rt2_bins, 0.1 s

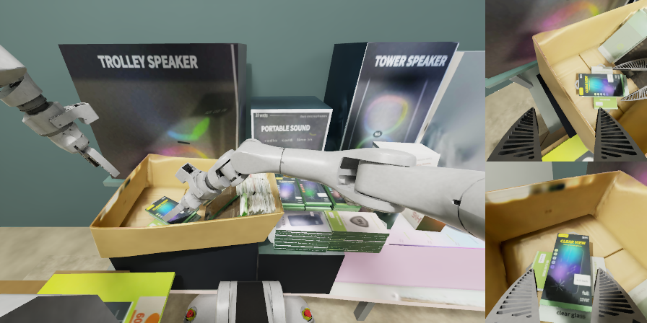R 307 268 800, 29 65 -71, 91 -41 0, 109. L 327 490 962, 30 -18 -93, -52 -86 0, 109. Base. Camera -238 24 1312, 87 0 -50, 0 -100 0

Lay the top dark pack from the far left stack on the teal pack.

0 124 120 146 128 128 128 19 128 128 128 128 128 128 21 128 128 128
